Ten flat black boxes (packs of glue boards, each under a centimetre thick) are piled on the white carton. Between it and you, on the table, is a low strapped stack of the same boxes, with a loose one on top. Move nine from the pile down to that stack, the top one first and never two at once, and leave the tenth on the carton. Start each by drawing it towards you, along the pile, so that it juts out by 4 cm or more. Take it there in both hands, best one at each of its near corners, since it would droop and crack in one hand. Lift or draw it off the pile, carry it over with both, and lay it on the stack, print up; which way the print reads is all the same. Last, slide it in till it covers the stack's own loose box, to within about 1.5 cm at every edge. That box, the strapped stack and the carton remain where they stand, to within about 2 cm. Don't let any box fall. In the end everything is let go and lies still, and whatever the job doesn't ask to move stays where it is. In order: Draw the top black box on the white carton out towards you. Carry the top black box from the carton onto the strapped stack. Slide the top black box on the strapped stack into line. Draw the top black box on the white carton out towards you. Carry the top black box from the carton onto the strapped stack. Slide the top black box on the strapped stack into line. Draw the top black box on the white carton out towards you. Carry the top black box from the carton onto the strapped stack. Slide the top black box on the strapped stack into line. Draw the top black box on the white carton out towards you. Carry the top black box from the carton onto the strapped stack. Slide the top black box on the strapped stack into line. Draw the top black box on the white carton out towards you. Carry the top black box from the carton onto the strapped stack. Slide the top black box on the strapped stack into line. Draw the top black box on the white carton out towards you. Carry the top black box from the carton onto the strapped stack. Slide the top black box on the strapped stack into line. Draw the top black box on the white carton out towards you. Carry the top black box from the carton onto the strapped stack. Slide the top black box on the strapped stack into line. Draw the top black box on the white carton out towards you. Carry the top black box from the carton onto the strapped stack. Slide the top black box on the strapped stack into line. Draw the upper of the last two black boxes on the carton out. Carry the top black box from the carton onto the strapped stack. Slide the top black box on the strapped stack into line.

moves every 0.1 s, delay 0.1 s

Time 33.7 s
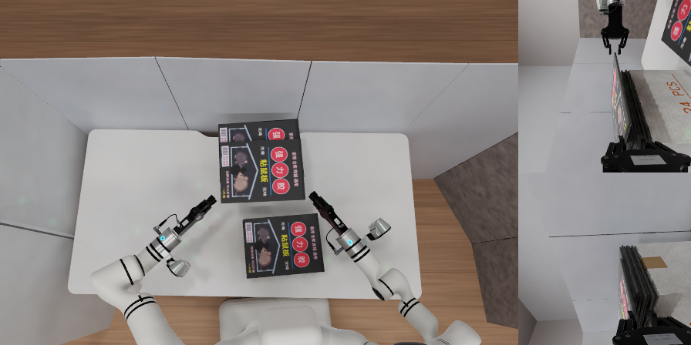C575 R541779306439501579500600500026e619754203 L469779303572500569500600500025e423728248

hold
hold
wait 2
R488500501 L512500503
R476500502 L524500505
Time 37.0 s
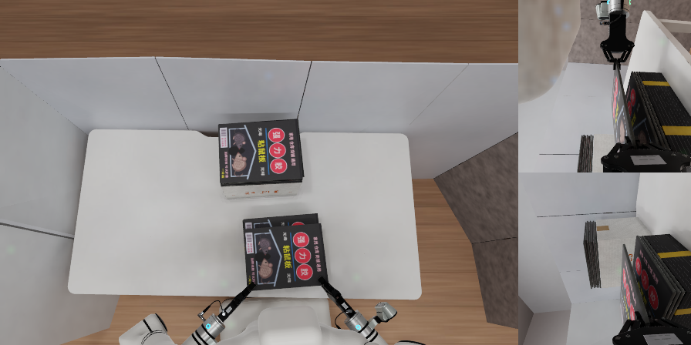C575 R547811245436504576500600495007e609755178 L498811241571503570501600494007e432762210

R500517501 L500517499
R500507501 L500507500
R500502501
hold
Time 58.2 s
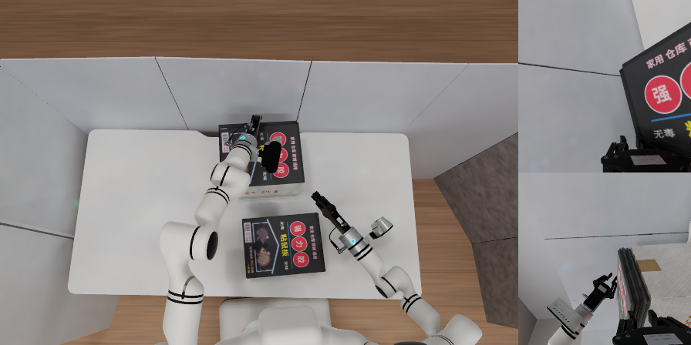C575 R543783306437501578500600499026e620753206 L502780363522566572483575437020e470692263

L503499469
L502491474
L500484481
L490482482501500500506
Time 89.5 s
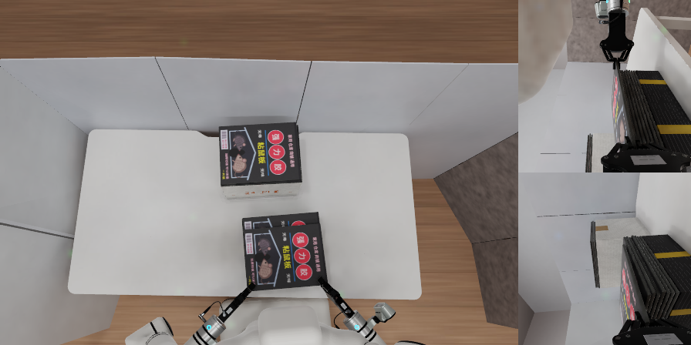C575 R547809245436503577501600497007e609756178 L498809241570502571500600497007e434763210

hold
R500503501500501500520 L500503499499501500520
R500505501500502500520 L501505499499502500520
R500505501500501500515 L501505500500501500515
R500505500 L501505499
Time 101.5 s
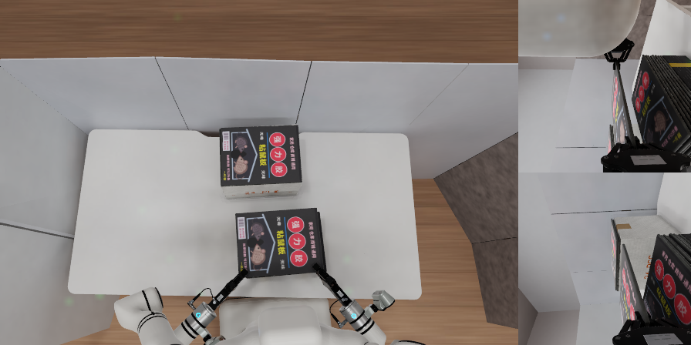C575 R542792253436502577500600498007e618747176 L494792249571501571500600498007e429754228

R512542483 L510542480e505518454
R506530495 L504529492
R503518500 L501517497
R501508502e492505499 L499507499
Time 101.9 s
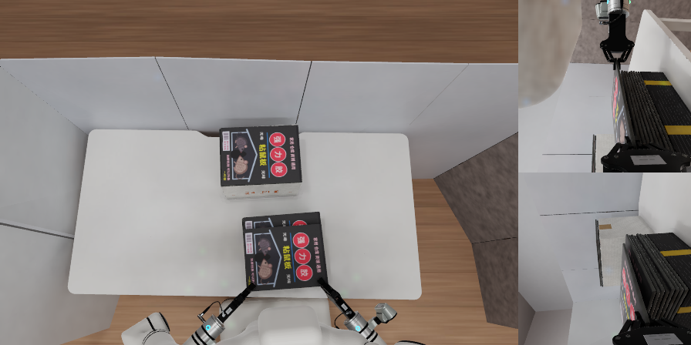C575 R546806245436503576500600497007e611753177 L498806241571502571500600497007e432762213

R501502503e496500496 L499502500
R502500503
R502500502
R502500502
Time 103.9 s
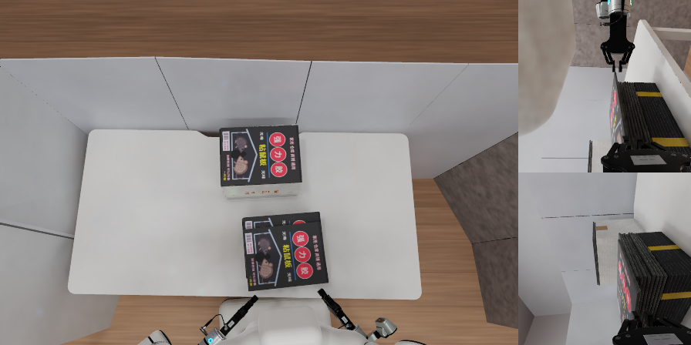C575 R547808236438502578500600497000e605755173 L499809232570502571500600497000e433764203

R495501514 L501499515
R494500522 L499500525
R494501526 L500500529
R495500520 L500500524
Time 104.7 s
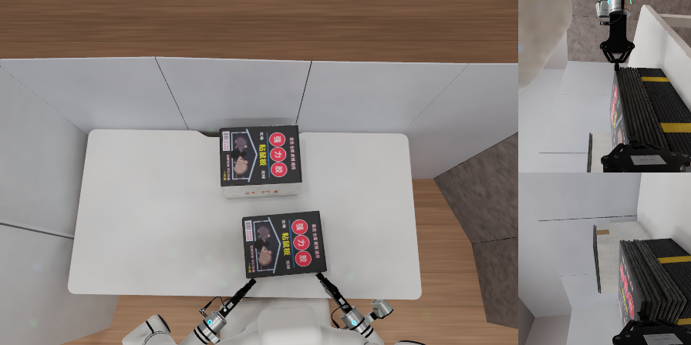C575 R546808249438502579500600497000e606756177 L498809245570502571501600497000e432762212

R496502496 L502500499
R496501497 L502500499
R496501497 L502500499
R497501497
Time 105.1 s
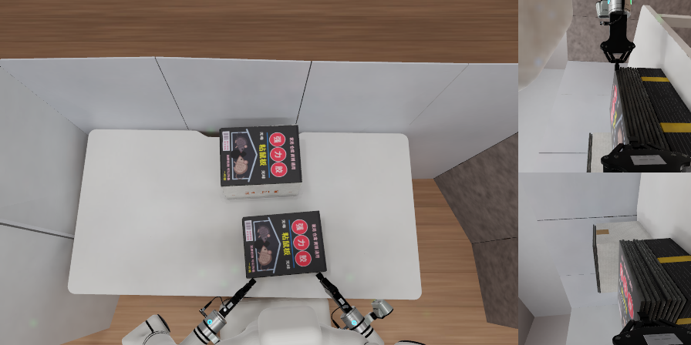C575 R546808249438502578500600497000e607756177 L498809245570502571501600496000e432762212

R498501498
hold
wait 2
R500493497 L500493497
R500486495 L500486495
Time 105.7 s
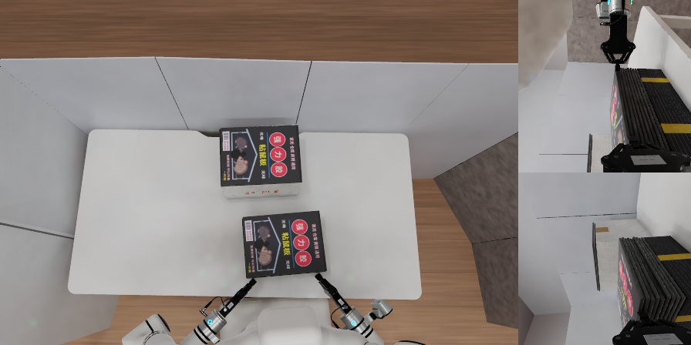C575 R545808248437503578500600497000e607756176 L499808245571502571500600497000e431761213

R502482497 L498476505
R503482501 L496469515
R504478509500500500514 L495464536500500500514
R505476517500501500507 L496464552500500500507
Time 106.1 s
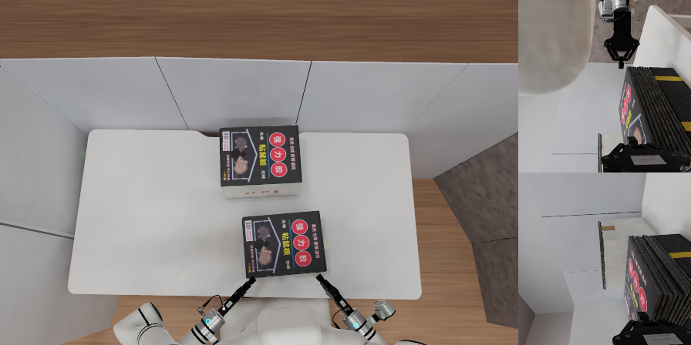C575 R545801248437503577500600497001e612751173 L498798248571503570500600496001e427756222

R504478524500501500513 L497469562500500501509
R502483527500500500507 L499474563
R501487530501500500515 L500479565497497503511
R500489531501501500511 L501482566494494505508
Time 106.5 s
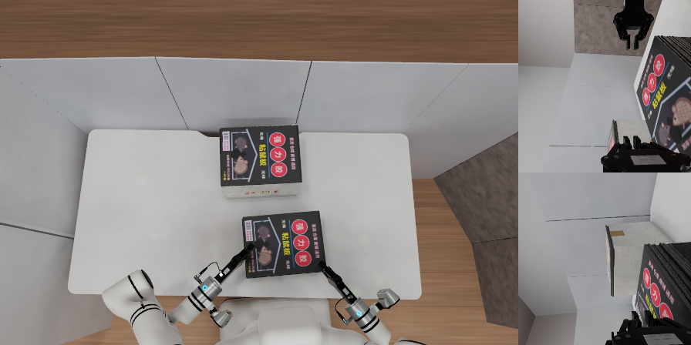C575 R546793260437503578500600497019e617747175 L497785276569506572499600493014e425737243

R498492532501501500508 L502484567491492506506
R498493532 L502487568490491508500
R497494533 L503489567489491508500
R497495533 L503490567488490508500
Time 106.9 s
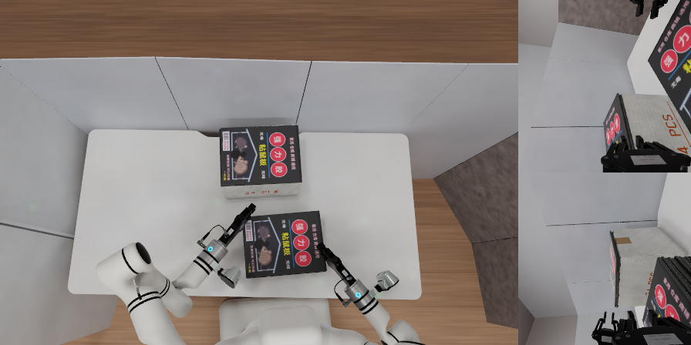C575 R546791273438503578501600497026e618749181 L498781304558525577490597476019e431715256

R497496534502501500500 L504492568488490509500
R496497534 L505494567488490509500
R496498533 L506495568488490509500
R496498533501501501500 L507497567488490508500e550464503
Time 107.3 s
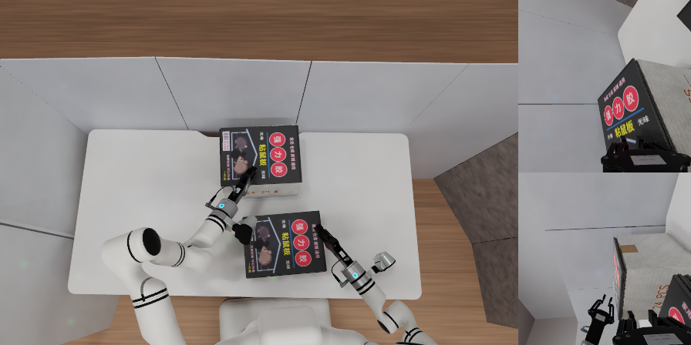C575 R545790286438502579501600498026e618753190 L498781332541547578483588456019e445694262

R496499533 L509499567489491507500e555480503
R495500533501501501500e495508529 L509503565490492508500
R495499530 L508504559492494506500
R494499526 L509505551493495504500
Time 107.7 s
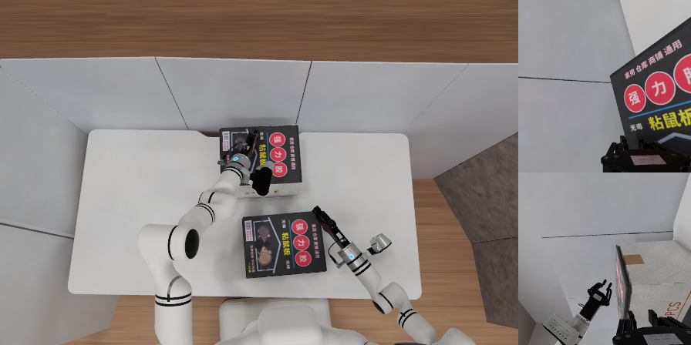C575 R543790299439501580500600499026e616756199 L502781359527561575481579442019e463691263

R496499519 L504507534495496503500
R498499512 L503507519497498502500
R499500506 L500507507
R500500503 L499503502e495507501
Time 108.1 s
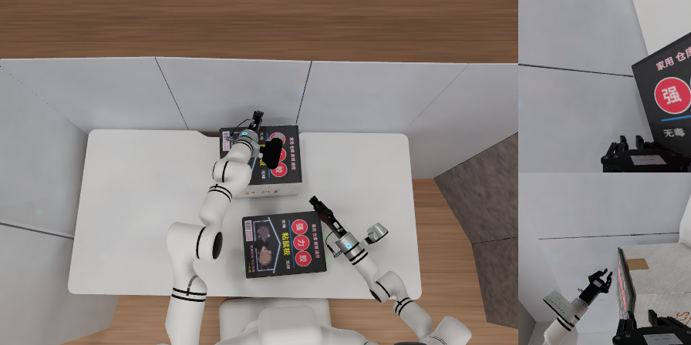C575 R542790305439500579500600500026e615757205 L503782370522565573481576438019e470701264

L498502499e493503501
L497500501
L498501501
hold
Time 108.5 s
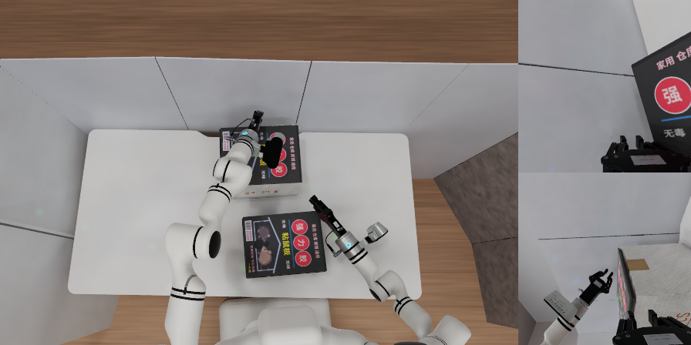C575 R542790305439500579500600500026e615757205 L503783370522565572481576438019e469703264

hold
hold
hold
hold
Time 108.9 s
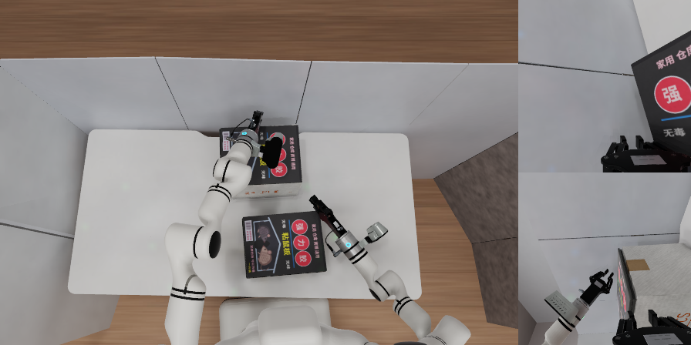C575 R542790305439500580500600500026e615757205 L503783370522565572481576437019e469703264

L500505499
L499510499
L500510498
L500507498
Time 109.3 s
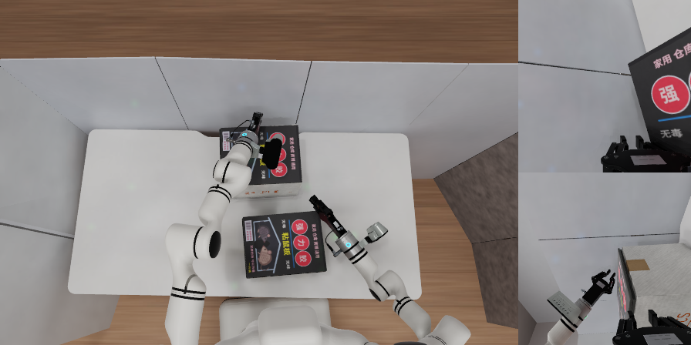C575 R542790305439500580500600500026e615757205 L503786369522566572481575437019e469704264

L501503492
L501502485
L502498480
L502498475
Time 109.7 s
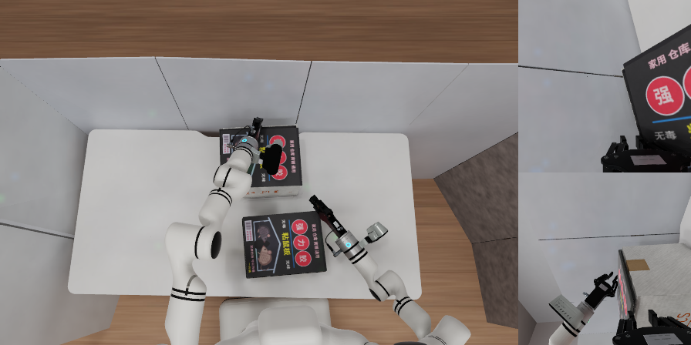C575 R542790305439500580500600500026e615757205 L503787364522565573482576437019e471699263

L502499473
L502499473
L500491477
L499483481e514475489
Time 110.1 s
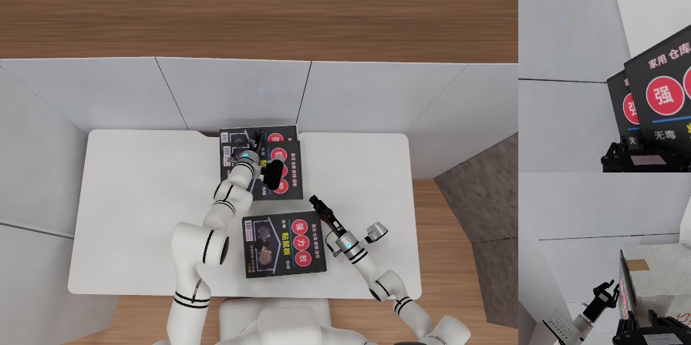C575 R542790305439500580500600500026e615757205 L503787352522566572481575437019e476689260

R499500500 L490482483501500499506e508475489
L482486479502503502506
L469490471506506498500
R499500500 L465489466512510493500
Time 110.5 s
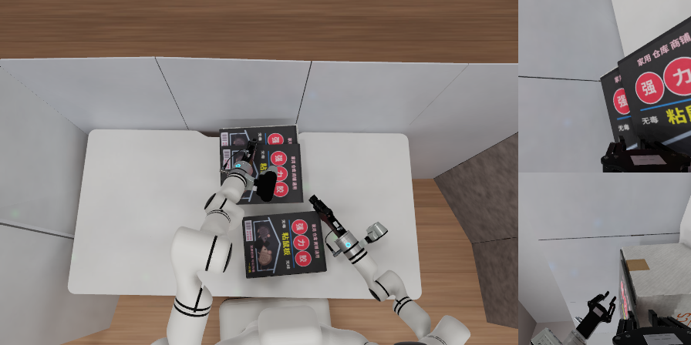C575 R542790305439500580500600500026e615757205 L498781345524564573481577439025e475683258

R498500500 L458496462514511490500
R498499501 L459499461516513488500e442543516
R498499501 L459504459518514487500e438564510
R498499500 L461508456519515488500
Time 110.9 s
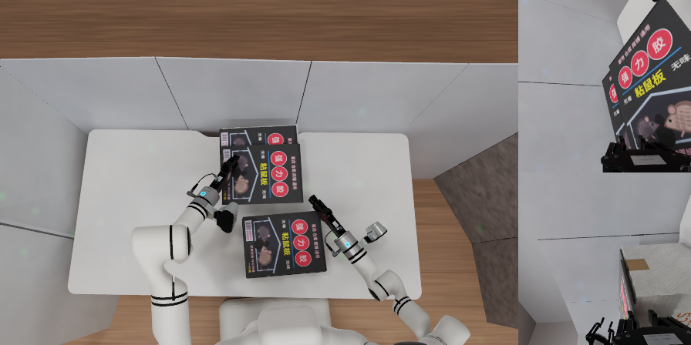C575 R542790305440500580500600499026e615757205 L481778328550536579484593467025e451697261

R498499500 L464514453517514488500
R498499500 L467517452517514489500
R498500500 L479522455514512491500
R498500500 L488525459510509493500
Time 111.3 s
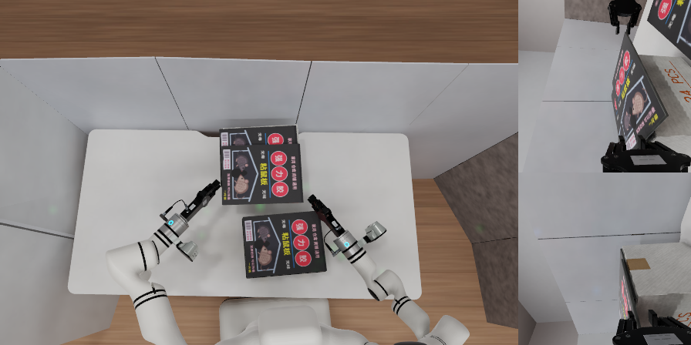C575 R541790305439500580500600500026e614757205 L469783310569508572495600494025e432726254

L498519472506506495500
L501514484503503497500
L502506494
L501502498
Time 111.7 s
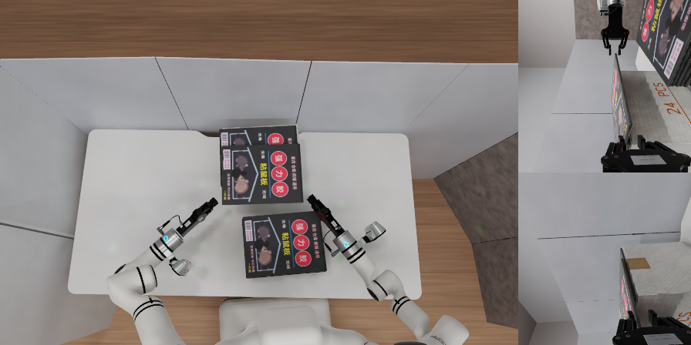C575 R541790305439500580500600500026e614758205 L469789302573500568500600500025e428740244

hold
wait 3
R487499502 L512500503
R474500503501501500500 L523500506
R470498502 L526499507
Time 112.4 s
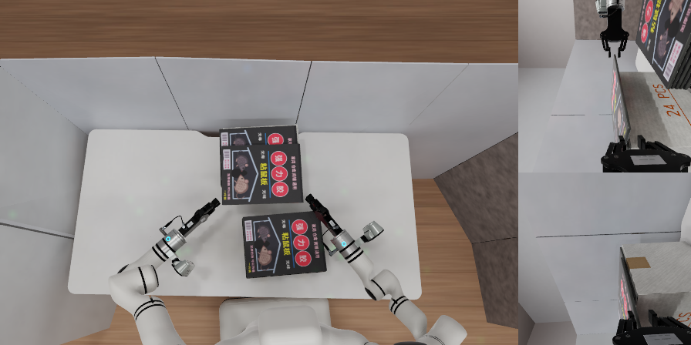C575 R536790306440500580501600501026e611759205 L473790303573500568500600500025e429741245

R474499502 L523499506500501500500
R485500502499501500489 L514500504500501500490
R493499501500500500489 L507500502500501500490
R499499500500500500478 L502500501500500500478
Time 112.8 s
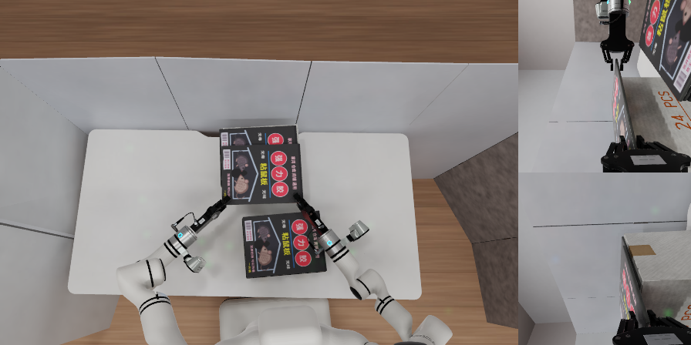C575 R529789307441500580500600500017e606762205 L479789305574500567500600500017e433739248

R500500500500500500484 L501499501500500500483
R500500499500500500494 L500499500500500500494
R500499499500500500494 L500499500500500500494
R500499499500500500494 L500499500500500500494
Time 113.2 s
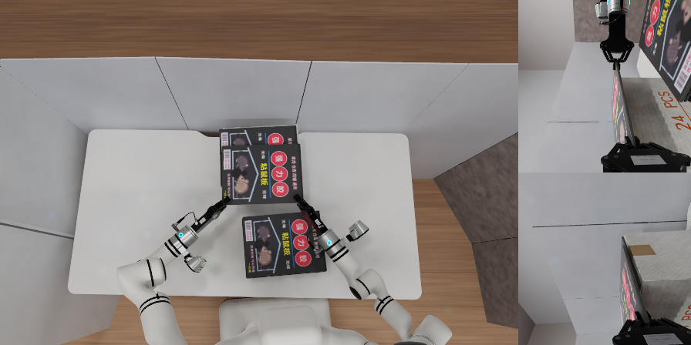C575 R529789307441500580500600500007e606763205 L480789305574500567500600500007e433739248

hold
hold
R500497494 L500497495
R500495488 L500495489
R502494472 L502493473
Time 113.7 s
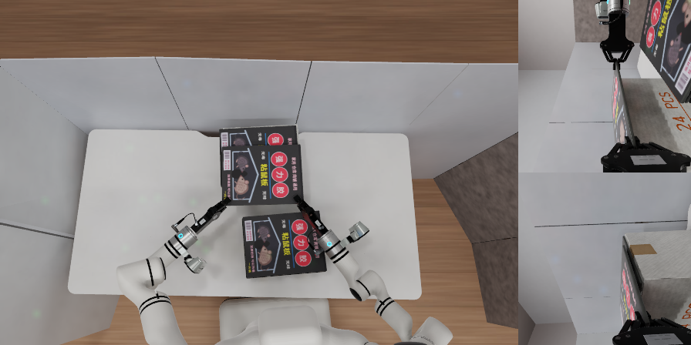C575 R529788305441500581500600500007e607762202 L480788304574500567500600500007e433739249

R504492459 L504492459
R508495448499499500494 L508495447499499499494
R511498443 L511498441
R514503441499498500494 L514503438498498499494e490517481
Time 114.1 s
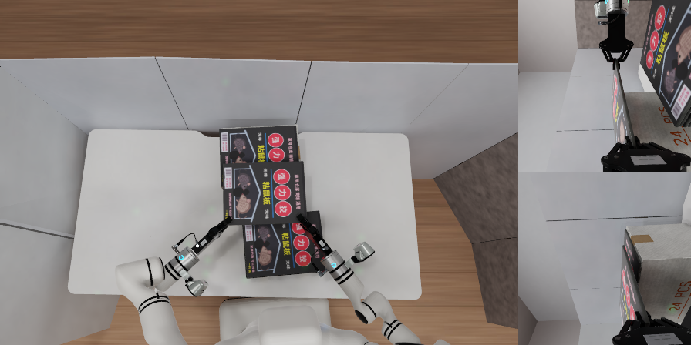C575 R531785288440500580500600501007e610758189 L482785286573499568499600502007e432739248

R516505442e518476474 L516504438498498499494e488521474
R518509443498498500494 L518508439497498499493
R520512444498497500494 L520511440496497498493
R522520448497497499494 L522520444496498498493
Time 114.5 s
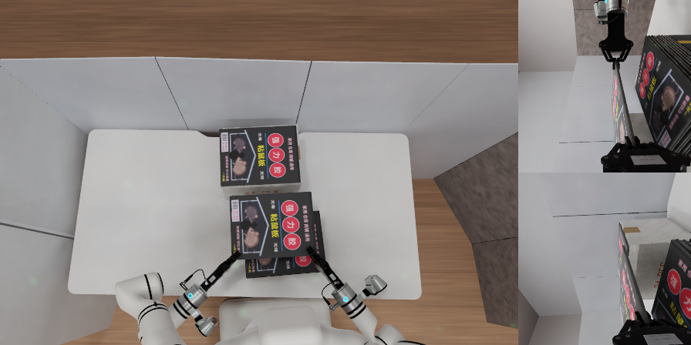C575 R538787264438500578500600500007e616750178 L489787261571500570499600501007e430749237

R523527451497498499494 L523527448496498499494e497528450
R518534465 L518533462497499500494e496521451
R512539478 L511538476
R505528492 L505527489
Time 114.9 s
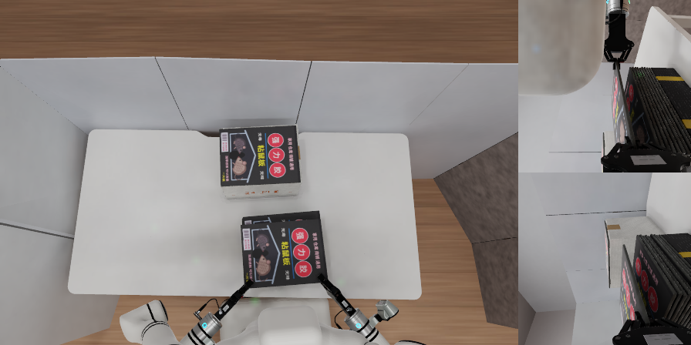C575 R546801246436503577500600497007e615749175 L497801242571502571500600497007e431760220

R502518499 L502517496
R501508501 L500508499
R501503501e496501496 L500502499e497500494
Re498499495 Le496499496
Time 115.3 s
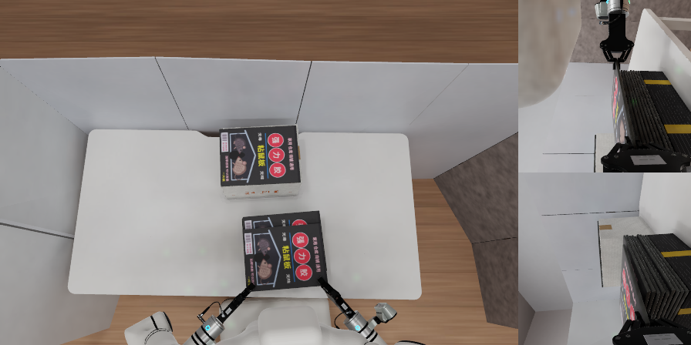C575 R547805245436502576500600497007e611753177 L498805241570502571500600497007e433762214

hold
hold
hold
R501503501499501500520 L500503500499500500520
R501505501499502500520 L500505500500502500520
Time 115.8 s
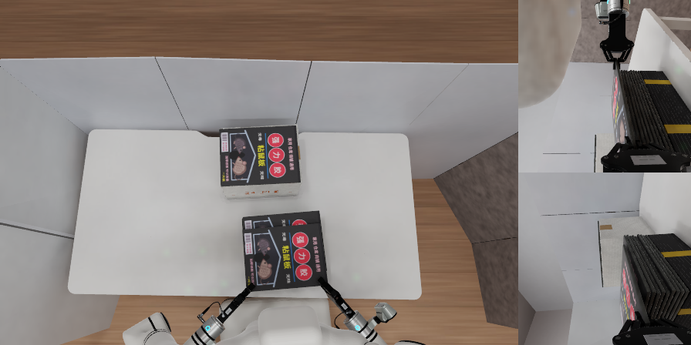C575 R547805246436502577500600497011e610753176 L497805241570503571500600496010e432762213

R500505500499502500515 L500505500500502500515
R499505500 L501505499
R498503485 L505503485
R497500470 L509500473
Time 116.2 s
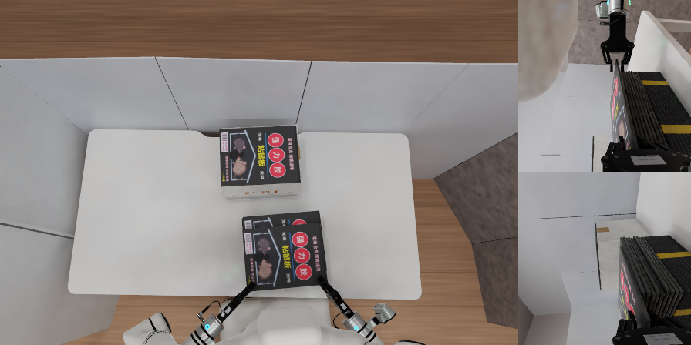C575 R547807244438503578500600497025e608754175 L498807240571503570499600497025e432762211

R497500471 L508499474e499503475
R500501481 L503500482e497501479
R500501490500500500475 L499501491501499501474
R499501495500499500475 L500500495501500500474
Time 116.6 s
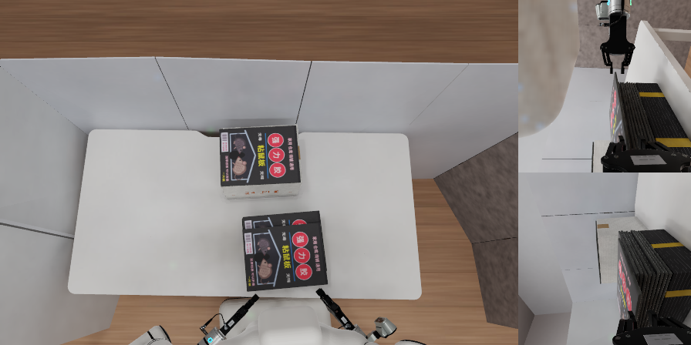C575 R546807235438503578500600496013e606754172 L499807232571503570500600496013e432763205

R498500507500499500487 L500499507500500499487
R498500516e500500501 L500500517
R499500525e502501504 L498501527
R499500529 L498500530
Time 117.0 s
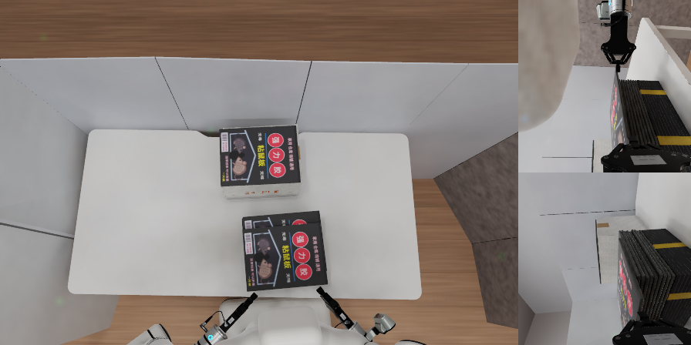C575 R546807241437503578501600496000e607754173 L499807237571502571501600496000e432763208

R498499524 L498500525
R499500516 L499500517
R500501507 L500500508
R501500502 L500500503
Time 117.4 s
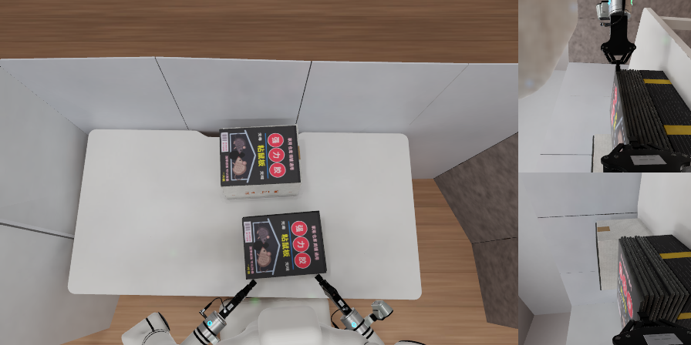C575 R545807248437503578500600497000e608755175 L499807244571502571501600496000e431761213

hold
hold
R503499497 L498498498
R506497495 L495496495
R513491487500500500521 L490491486500500500521
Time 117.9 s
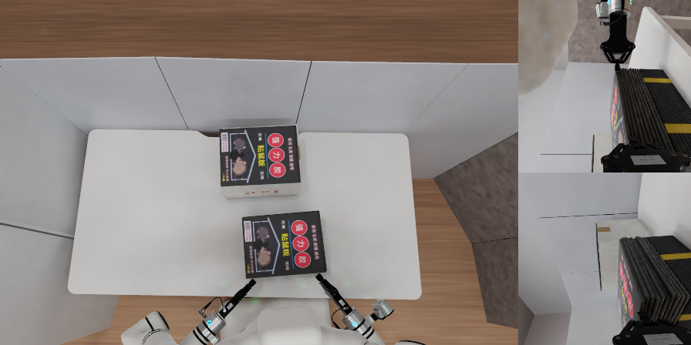C575 R546806248437503578500600497000e609754175 L498806244571502571501600497000e431761213

R518487481500500500521 L486488478500500500521
R514491483499500500521 L488490482500501500520
R509495489499500500508 L492494489500500500508
R503497494 L497497495
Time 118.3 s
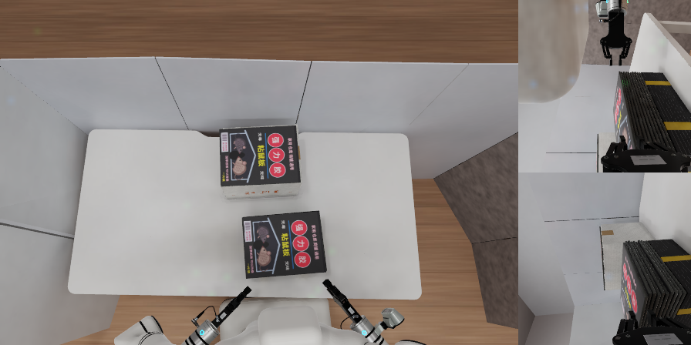C575 R552802242438503578500600497026e612750172 L493802238571502571500600497024e427760211

R501499497 L500499497e495498497
Le495497499
hold
hold
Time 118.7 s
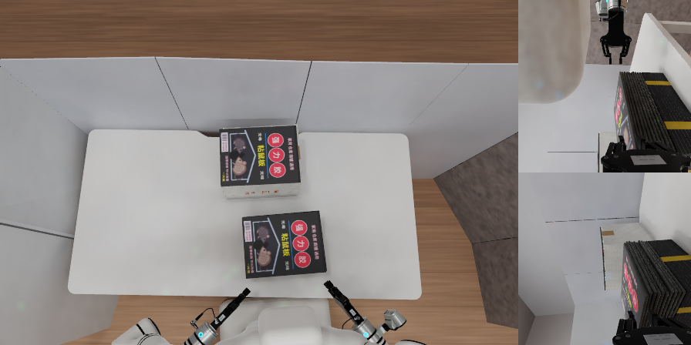C575 R552802242438503578500600497026e612749171 L493802237571502571500600497025e426759210

hold
hold
hold
hold
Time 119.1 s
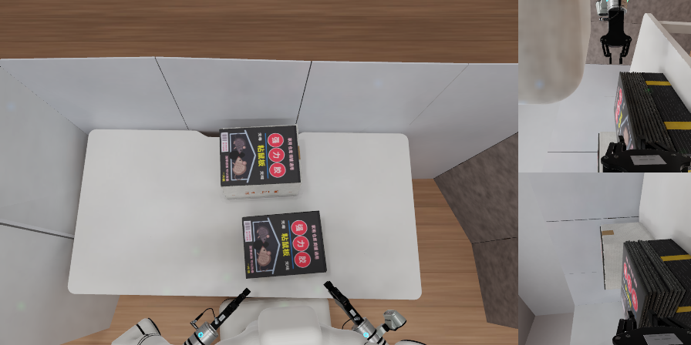C575 R552802241438503578500600496026e612749171 L493802237571502571500600497025e426759210

hold
hold
hold
hold
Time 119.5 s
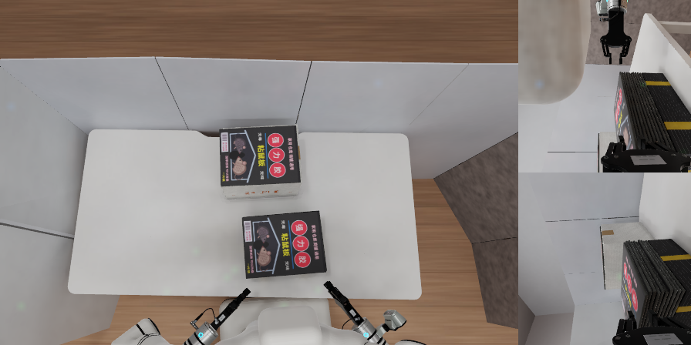C575 R552802241438503578500600496026e612749171 L493802237571502571500600497025e426759210

hold
hold
hold
hold
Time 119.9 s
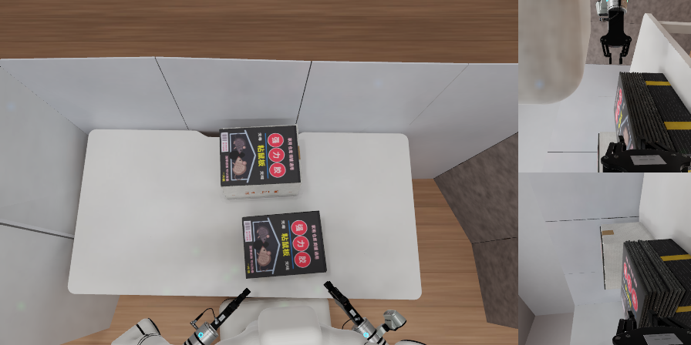C575 R552802241438503578500600496026e612749171 L493802237571502571500600497025e426759210

done
